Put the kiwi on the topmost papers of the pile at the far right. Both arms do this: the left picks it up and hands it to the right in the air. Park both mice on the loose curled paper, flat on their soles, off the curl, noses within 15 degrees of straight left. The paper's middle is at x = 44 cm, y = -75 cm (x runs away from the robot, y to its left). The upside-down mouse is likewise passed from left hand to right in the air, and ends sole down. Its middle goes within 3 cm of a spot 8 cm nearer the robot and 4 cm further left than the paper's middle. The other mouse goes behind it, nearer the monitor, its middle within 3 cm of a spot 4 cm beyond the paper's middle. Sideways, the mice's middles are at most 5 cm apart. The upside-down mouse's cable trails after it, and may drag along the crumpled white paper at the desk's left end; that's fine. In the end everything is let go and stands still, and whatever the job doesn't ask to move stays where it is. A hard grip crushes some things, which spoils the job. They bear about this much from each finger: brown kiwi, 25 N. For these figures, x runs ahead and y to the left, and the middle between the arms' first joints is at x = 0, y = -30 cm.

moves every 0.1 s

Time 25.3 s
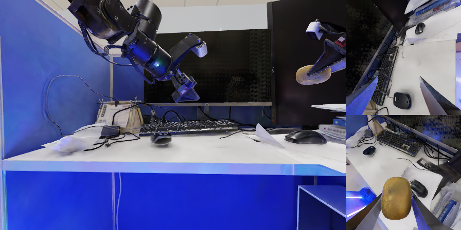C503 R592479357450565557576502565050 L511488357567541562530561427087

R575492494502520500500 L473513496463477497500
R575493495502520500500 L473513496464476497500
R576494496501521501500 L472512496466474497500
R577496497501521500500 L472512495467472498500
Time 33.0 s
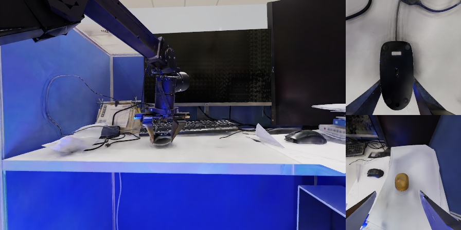C503 R656474344495565576600505502087 L489527370491597524594500534059

R463494501498498515500 L494471487499501497490
R445494502498497522500 L495459486500503490490
R434497502497497527500 L494458484500504485490
R426500503496497531500 L497458485501506476490
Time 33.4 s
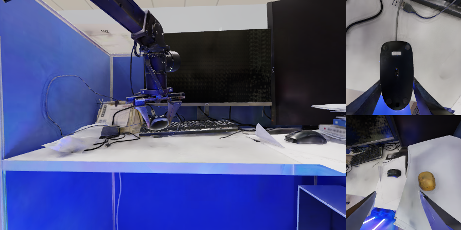C503 R636471344475564573595531506087 L488512365506597525594486532059

R423502504496497532500 L501459487502507471490
R423507504495497532500 L510462487503509467490
R425509505496497532500 L517465486503510466490
R427512506496497532500 L528471486503510465490
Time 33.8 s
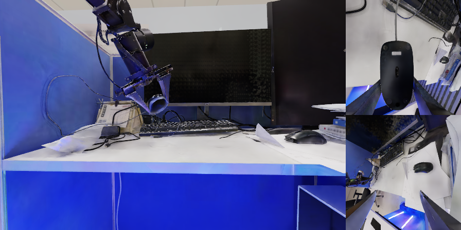C503 R606474344447553566575566507087 L490499361545585528583449523059

R429512508496497531500 L533475486504510465490
R436512509497498528500 L539481489504509465490
R442511509497498526500 L542483492504509465490
R453509510498499523500 L542486495503508467490
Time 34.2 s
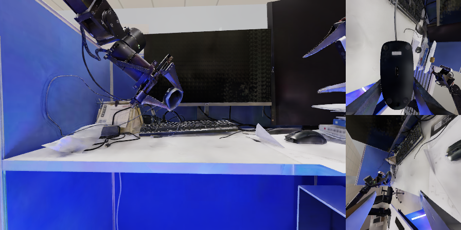C503 R583480345431537562550586504087 L501495358574561527560421514059

R460506510498499520500 L541486496503508468490
R468504510499499516500 L538490498503508470490
R471503509499499514500 L535491498503508472490
R475503509499499512500 L534489499503508474490
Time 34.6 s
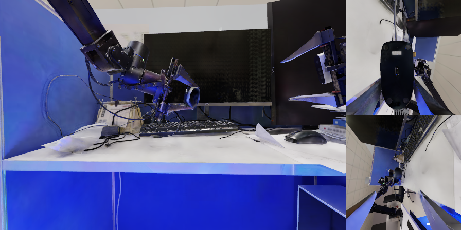C503 R567484347422522559528596501087 L516493359594526523525403507059

R477502509499499511500 L533489499503508476490
R478502510499499511500 L530491499503506480490
R479503511499500510500 L527490499503505484490
R479503513500500510500 L521491499502504490490
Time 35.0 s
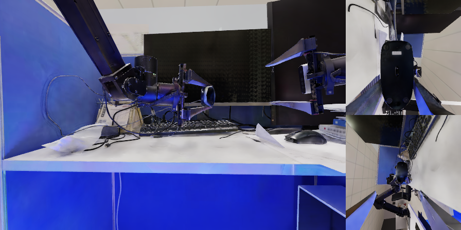C503 R557486349418512556514599500087 L527492360598503518503400503059

R480503515500501510500 L515494498502503494490
R479504517500502510500 L508496498501502497490
R479503519500502509500 L504498498
R483502518500502506500 L502499499
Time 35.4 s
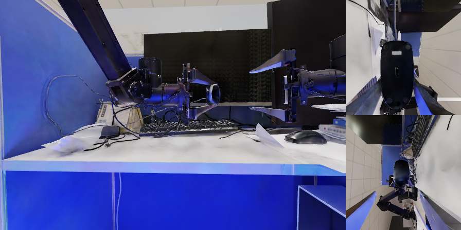C503 R548488353416504554503600497087 L530491360599500517499400503059

R486501516501503504500 L501499498
R492501512501503502500 L501500498
R497501509501503501500 L501500498
R500499507501503501500 L501500498
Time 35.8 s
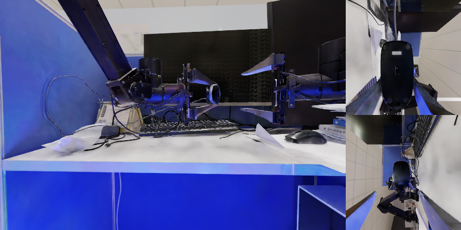C503 R545489356416502554500600497087 L530491360599500517499400503059

R501500505 L501500498
R501499504 L501500498
R502500504 L501500498
R502500504 L501500498
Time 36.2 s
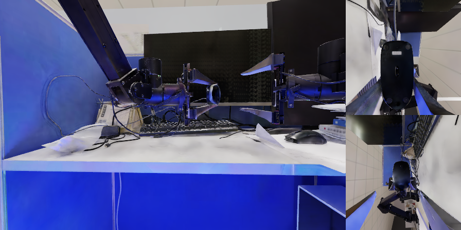C503 R545489356416501554500600497087 L530491360599499517499400502059

R502500504
R502500504
R502500504
R502500504
R501500503
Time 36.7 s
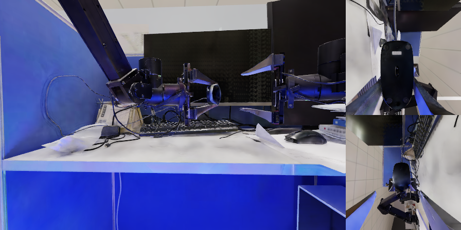C503 R545489356417501555500600497087 L530491360599499516499400502059

hold
hold
hold
R496501504
R492501507
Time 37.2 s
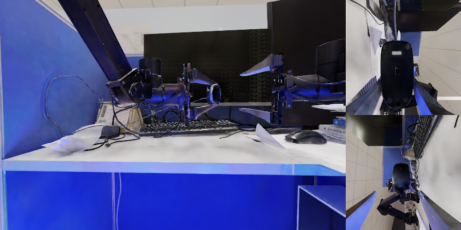C503 R544489357417501556500600498087 L530491360599499516499400502059

R484500513
R477500518
R474502520
R474503521
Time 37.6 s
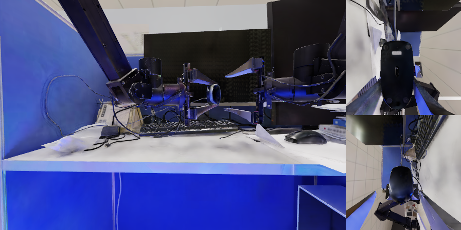C503 R535489363417501555500600498087 L530491360599499516499400502059

R479502518
R483501515
R490501510500501499492
R493501506500501499492
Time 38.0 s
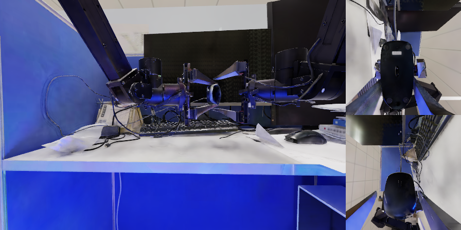C503 R529489368417501556500600498082 L530491360599499516499400502059

R497501503500501499484
R499501502500500499484
R500501502500500499484
R500500501501500500484
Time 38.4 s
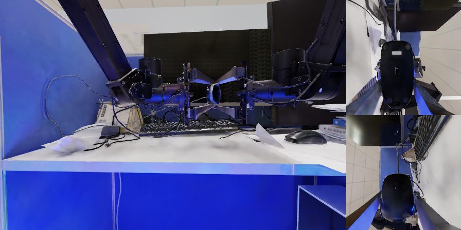C503 R528490368417502556500600496061 L530490360599499516498400501059

R501498501502500500484
R500497501502500500484
R500497501501500500492
R501497501501500500492
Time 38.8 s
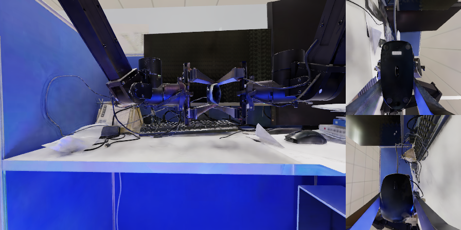C503 R528491368417502556500600496059 L530490360599499516499400501059

R500497501501500500492
R500497501
R501497501
R501497501
R500497501
R500496501 L500500500500500500530
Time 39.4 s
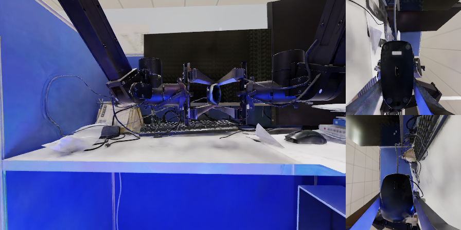C503 R528491368417503556500600496059 L530491360599499516499400502063

R500496501 L499500500500500500530
R500497501 L497499500500500500520
R501497501 L495499500
R506497499 L484498499
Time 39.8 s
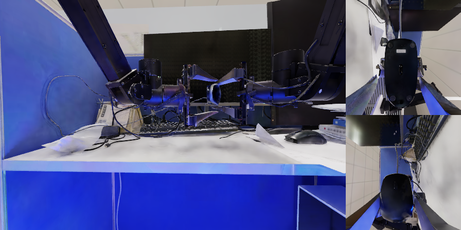C503 R528491368417503556500600496059 L529492359599501515500400504087

R511497497503500499490 L474496498
R520497494504498494490 L462492495503497501500
R527495492506496489490 L455491491503496503500
R528497490508493483490 L455488484503496506500
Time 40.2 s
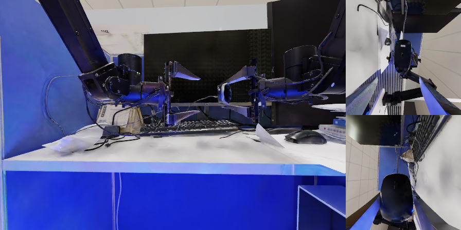C503 R536490367416507554509600500059 L515491355598504519503400505087

R525501489508492480490 L458489479502496508500
R522503489508491478490 L466491478502496508500
R520505489508490478490 L472493479501496507500
R520506488508490478490 L481496487501497505500
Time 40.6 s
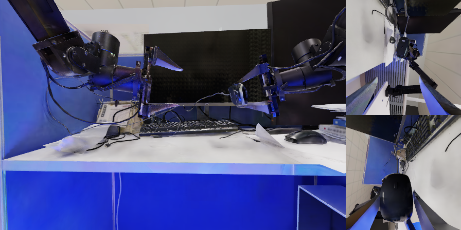C503 R546491365416525548534593511059 L503487346597513522512401506087

R521505486508489478490 L488497494502497503500
R524505485509488476490 L494500499502498502500
R526505484509488474490 L497499501
R530508483510487471490 L498499503
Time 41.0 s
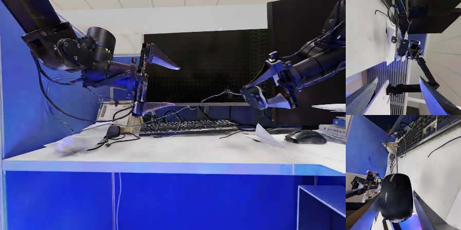C503 R556492362421545542559576528059 L501487344596515523514401507087

R532510482510487469490 L498498503
R534509482511485469490 L498498503
R534508483510483469490 L498498503
R535507483509477473490 L498498503
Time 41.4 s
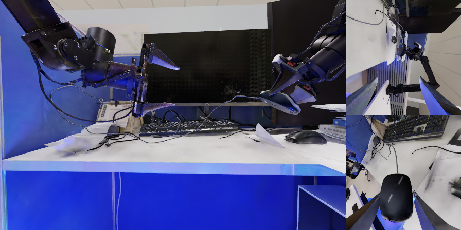C503 R570496357437568538576543549059 L501487344596515523514401507087

R535509483507473476490 L498498503
R533512481505469479490 L498498503
R531511481504466482490 L499498502
R529514481502465483490 L499498501
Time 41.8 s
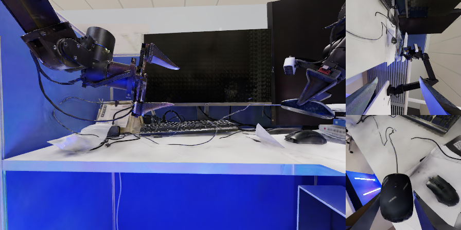C503 R583500354446581524563520575059 L501487345596515524514401506087

R528517481502465483490
R523522482501465483490
R520525485501465484490
R514529488501467485490
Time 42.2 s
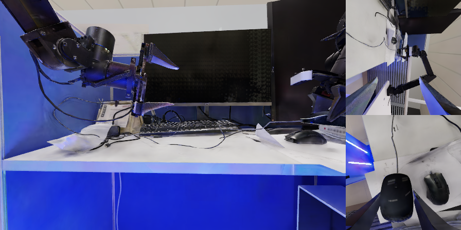C503 R595510349462592506525504597059 L501487345596515524514401506087

R509532491502470486490
R503531495501478490490
R501529497501485494490
R500522497500493498490
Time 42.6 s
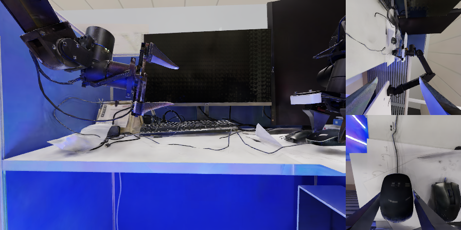C503 R597522348473596500500500600059 L501487345596515524514401505087

R499518497499497500490
R498511497
R498508496
R497503496498499501523
